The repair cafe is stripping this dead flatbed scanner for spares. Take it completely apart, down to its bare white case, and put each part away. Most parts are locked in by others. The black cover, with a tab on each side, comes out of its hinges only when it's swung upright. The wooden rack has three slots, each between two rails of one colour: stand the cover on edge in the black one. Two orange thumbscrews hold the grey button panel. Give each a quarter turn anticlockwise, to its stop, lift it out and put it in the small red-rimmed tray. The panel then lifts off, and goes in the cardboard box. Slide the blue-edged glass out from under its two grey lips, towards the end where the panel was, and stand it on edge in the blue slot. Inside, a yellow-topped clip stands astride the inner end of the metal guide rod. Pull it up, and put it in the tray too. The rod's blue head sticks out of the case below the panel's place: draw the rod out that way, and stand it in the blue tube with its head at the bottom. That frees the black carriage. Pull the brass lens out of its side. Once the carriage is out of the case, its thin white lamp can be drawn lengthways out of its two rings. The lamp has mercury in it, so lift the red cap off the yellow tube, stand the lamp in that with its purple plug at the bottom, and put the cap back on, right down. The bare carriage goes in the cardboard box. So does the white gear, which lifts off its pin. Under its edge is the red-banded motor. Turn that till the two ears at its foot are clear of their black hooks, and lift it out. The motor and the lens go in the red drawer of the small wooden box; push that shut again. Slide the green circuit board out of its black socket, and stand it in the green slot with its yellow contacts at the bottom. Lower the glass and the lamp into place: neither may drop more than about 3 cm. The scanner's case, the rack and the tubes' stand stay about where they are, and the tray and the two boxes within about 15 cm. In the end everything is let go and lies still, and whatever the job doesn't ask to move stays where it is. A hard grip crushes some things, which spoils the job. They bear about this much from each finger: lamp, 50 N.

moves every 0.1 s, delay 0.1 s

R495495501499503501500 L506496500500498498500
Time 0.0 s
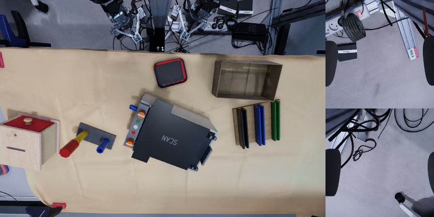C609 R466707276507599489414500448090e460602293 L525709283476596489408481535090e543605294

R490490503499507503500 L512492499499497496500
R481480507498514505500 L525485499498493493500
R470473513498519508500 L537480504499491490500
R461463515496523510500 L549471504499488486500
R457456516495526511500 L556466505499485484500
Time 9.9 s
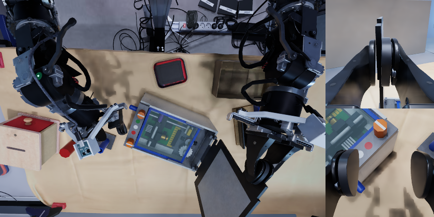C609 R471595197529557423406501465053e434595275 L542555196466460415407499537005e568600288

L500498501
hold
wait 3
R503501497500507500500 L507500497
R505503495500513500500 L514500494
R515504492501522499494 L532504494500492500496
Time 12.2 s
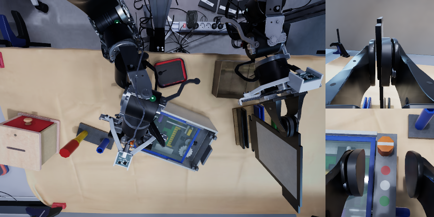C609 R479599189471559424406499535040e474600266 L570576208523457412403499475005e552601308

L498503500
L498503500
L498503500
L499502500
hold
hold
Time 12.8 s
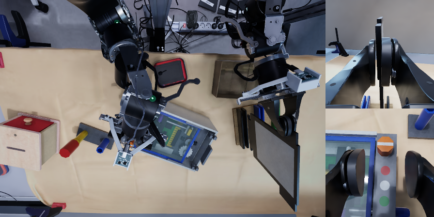C609 R479599189471559424407499536040e474600266 L569577208522458412403500476005e552601309

hold
R498505497 L499502500
R497509493 L497504501
R496515489 L496506501
R494516487e500500500 L496506502
R493515488e501500500 L497512501
R495514490 L498516501
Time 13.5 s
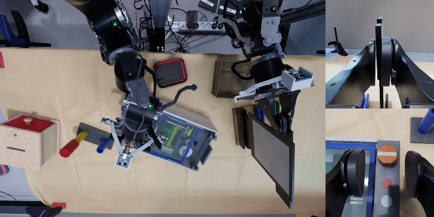C609 R477604184470558424407500536040e473600266 L568579208521458412403501476005e552601309

R499509495 L499520500e502500500
R499503498 L499519500e504500500
R501500500500499500460 L500518500
R501501500500499500460 L501517499
R501500500500499500474 L501509500
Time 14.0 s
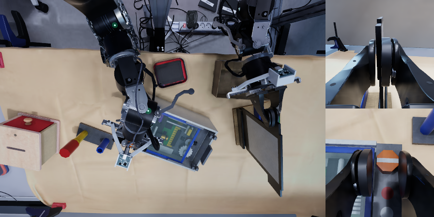C609 R477607182471558424407500536023e473600266 L567588209522458412403501476005e552601309

R501501501500499500481 L501503499
R501501501500500499481
R501501500500500500481
R502500500500492500490
R502500500500484500490
R501500500500473500490
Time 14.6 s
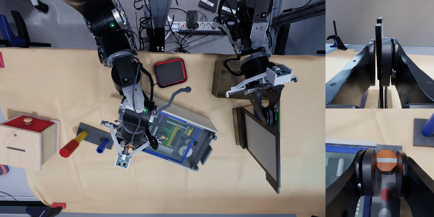C609 R477607182476559423404500529020e469600266 L567589209521458412403501476005e552601309

R500499500500466500490
R500500501500463500490
R499500501500463501490
R499500501500462501490e446483494
R499501501500463501490e451479489 Le506499501
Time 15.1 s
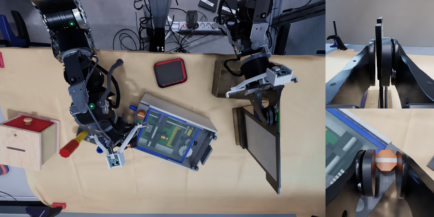C609 R478607182525558423405500469020e447598266 L567589208522458412403501476005e552601309

R498501502500463501490 Le506499501
R499501501500462501490
R498501500501466501490
R498501499501471502490
R498500498500479502490e475465475
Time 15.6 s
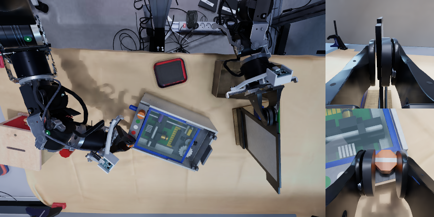C609 R479607183567558454443500418020e430586257 L568589208522458412403500476005e553601309

R498501498500486501490e468455476
R497502500500490502490
R497501499500493502490
R497500498500494502490
R497501500500494502490
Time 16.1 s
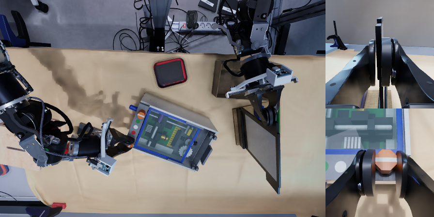C609 R479607183576558469462500408020e420571248 L568589208522458412403500476005e553601308

R498501499500496502490
R498501499
hold
hold
hold
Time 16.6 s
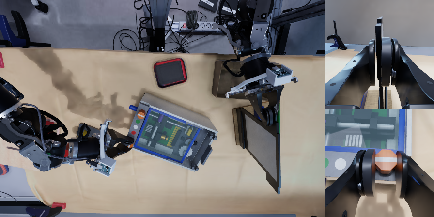C609 R479607183577558473466500406020e418564245 L568589208522458412403500476005e553601308

R500500500 L497500500500501498496
L494500499501501496496
R500496501 L495500499501500497496
R500493501e495488497 L497501499
R502490500e495487497 L499501499500500500536
R500488499 L499500499500500500536
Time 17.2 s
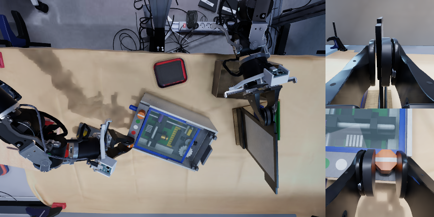C609 R480606184576559473466500406020e418563244 L566589208520458412403503476009e553601309

R500491499 L499502499501500500526
R500496500 L500503498502500500507
L499501505
L497498512
L494496523
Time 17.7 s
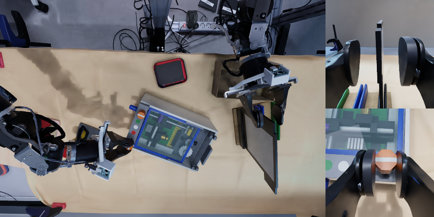C609 R480604183576559473466500406020e417561243 L566587209520457412403504476039e554600310

L493497531
L485497527507511501500
L478499519513522502500
L475499509517529501500
L474499504518531499500
